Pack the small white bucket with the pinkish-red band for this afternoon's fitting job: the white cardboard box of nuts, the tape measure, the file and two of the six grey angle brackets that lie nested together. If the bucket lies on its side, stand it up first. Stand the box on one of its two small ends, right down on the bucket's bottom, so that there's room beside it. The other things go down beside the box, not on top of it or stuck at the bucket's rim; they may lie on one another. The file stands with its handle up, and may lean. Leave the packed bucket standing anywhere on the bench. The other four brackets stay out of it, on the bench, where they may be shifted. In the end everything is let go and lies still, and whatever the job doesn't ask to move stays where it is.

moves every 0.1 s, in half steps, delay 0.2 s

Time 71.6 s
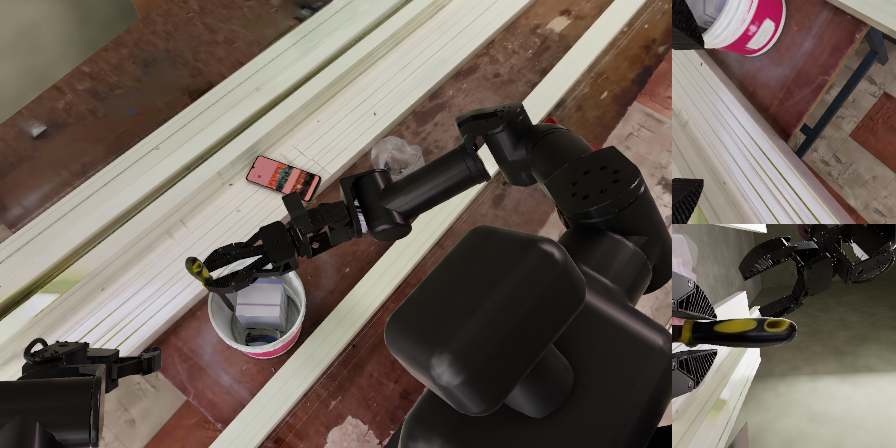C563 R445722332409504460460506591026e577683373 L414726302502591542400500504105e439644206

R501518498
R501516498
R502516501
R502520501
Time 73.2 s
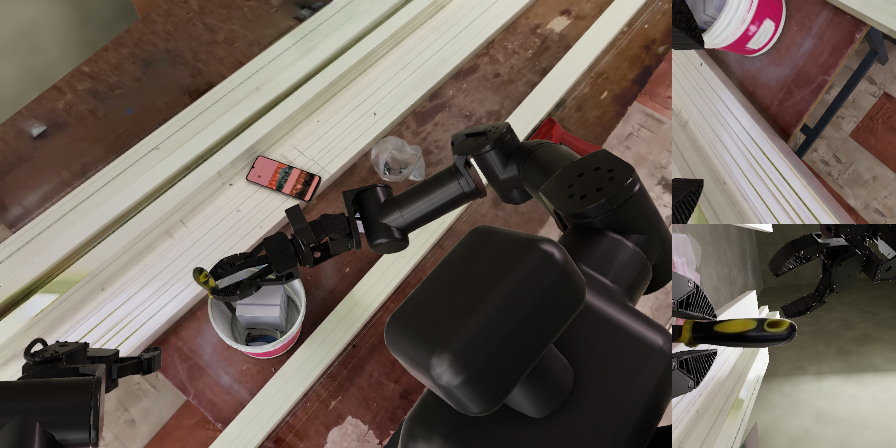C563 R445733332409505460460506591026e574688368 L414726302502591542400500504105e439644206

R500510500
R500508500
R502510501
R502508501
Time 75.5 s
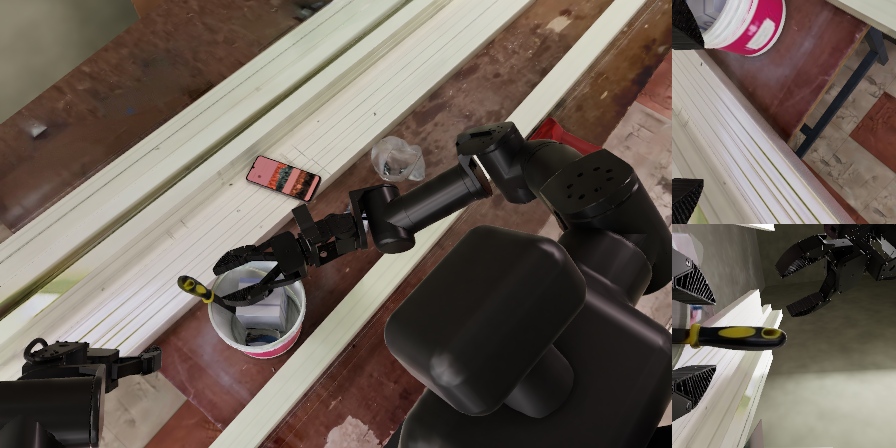C563 R449734334408506461461507592055e578687369 L414726302502591542400500504105e439644206

R582446533499500502519
R589444538499500502529
R592442537500498500521
R579450531500500500524
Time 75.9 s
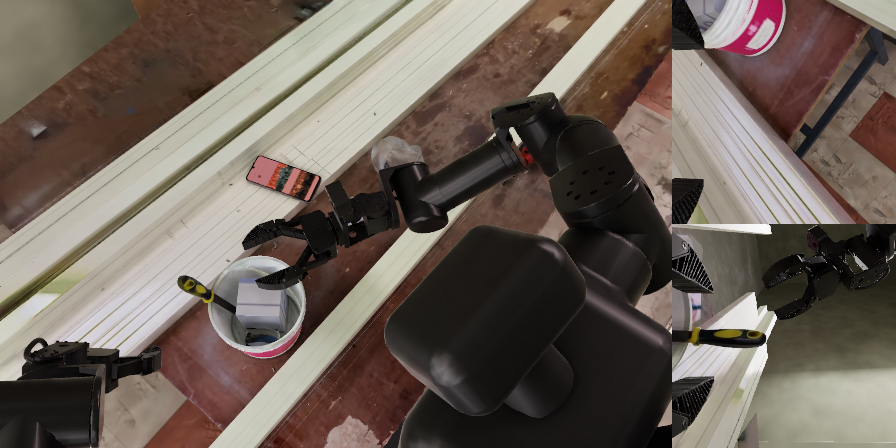C563 R465724341408505461461506592078e592678376 L414726302502591542400500504105e439644206

R563458526500500500515
R535478510498500499509
R511494505
hold
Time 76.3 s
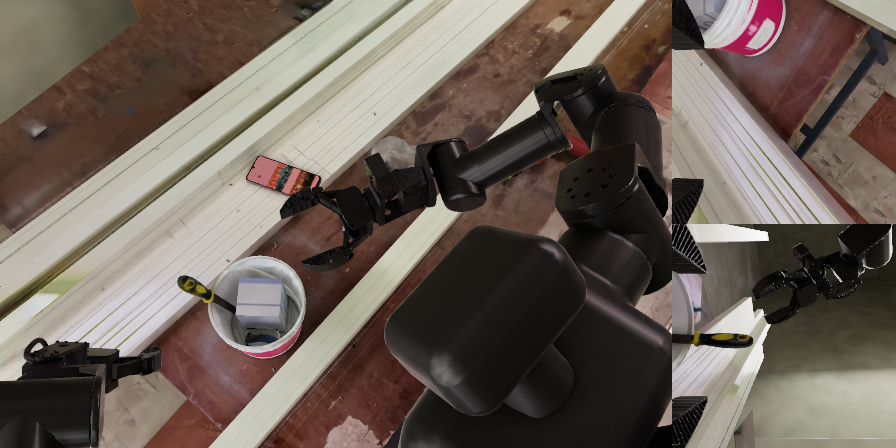C563 R479715347408505460461506592103e605667380 L414726302502591542400500504105e439644206

hold
hold
hold
hold
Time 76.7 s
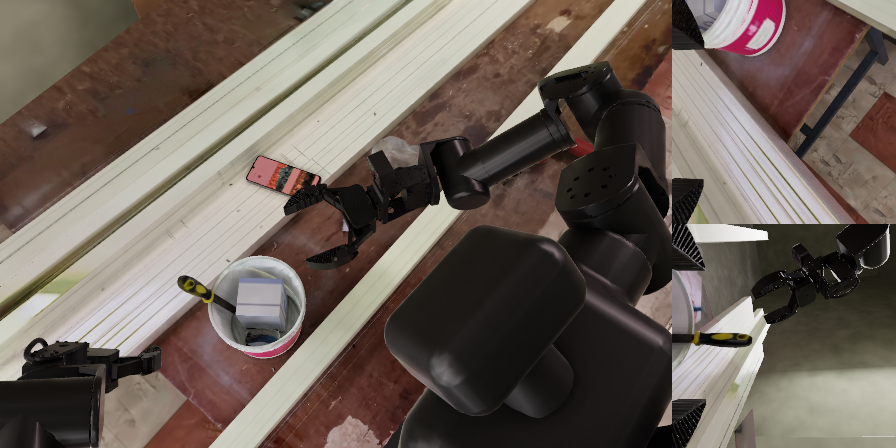C563 R480714347408505461461507592105e607666380 L414726302502591542400500504105e439644206

hold
hold
hold
hold
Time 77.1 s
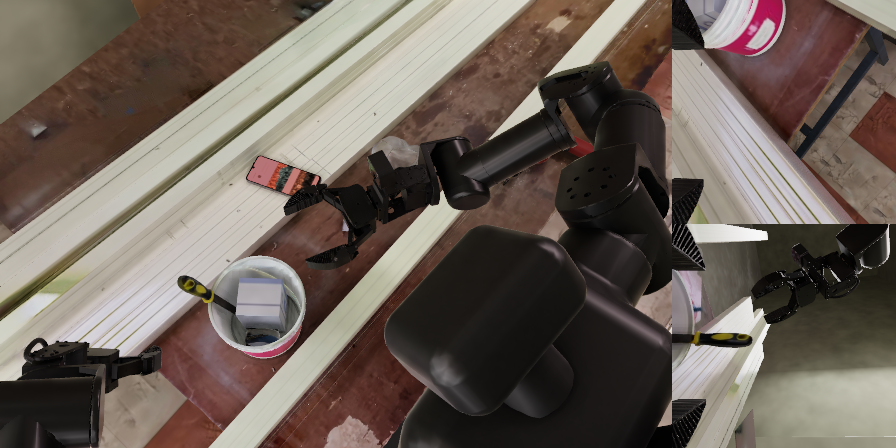C563 R480714347408505461461507592105e607666380 L414726302502591542400500504105e439644206

hold
hold
hold
hold
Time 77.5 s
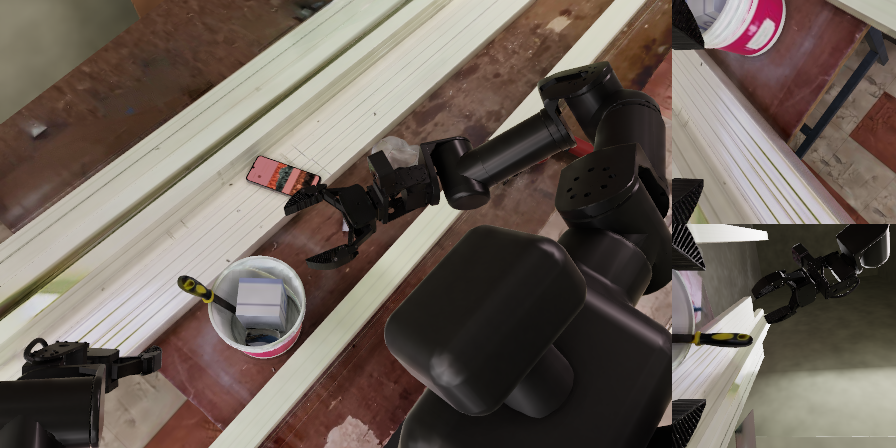C563 R480714347408505461461507592105e607666380 L414726302502591542400500504105e439644206

done
